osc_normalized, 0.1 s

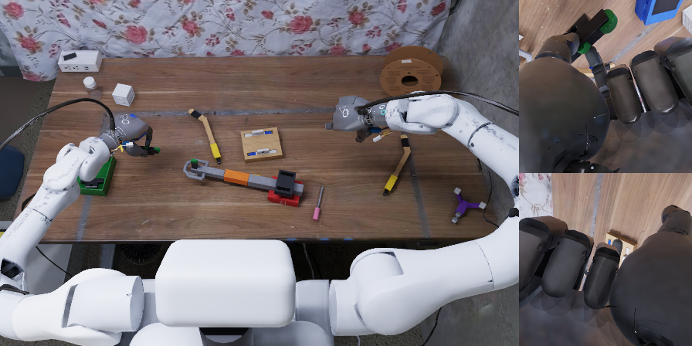R 539 -274 255, 43 -25 -87, -55 -84 -3, 58, tips -61 -129 237, -58 -198 237, -23 -145 131, -4 -146 130, 13 -153 123. L 549 305 137, 7 -2 -100, 100 0 7, 11, tips -54 162 214, -57 182 214, -29 158 121, -10 158 117, 5 162 110. Camera -166 -42 1252, 50 1 -87, 1 -100 0

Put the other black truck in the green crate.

[0.000, 0.000, 0.000, 0.000, 0.000, 0.000, -0.29, 0.000, 0.000, 0.000, 0.000, 0.000, 0.000, 0.000, 0.000, 0.000, 0.000, 0.000, 0.000, 0.000, 0.000, 0.000, 0.005, 0.048, -0.011, 0.004, 0.000, 0.005, 1.00, 0.000, 0.000, 0.000, 0.000, 0.000, 0.000, 0.000, 0.000, 0.000, 0.000, 0.000, 0.000, 0.000, 0.000, 0.000]
